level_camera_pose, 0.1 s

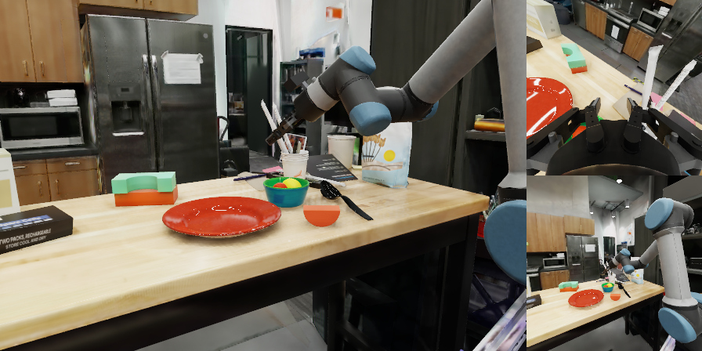R 33 122 995, -63 62 46, 43 -22 88, 52. Camera 292, 0 23 97, 100 1 0
R508530499437562546543478588052

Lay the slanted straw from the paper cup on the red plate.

R510521509427540556548471583052
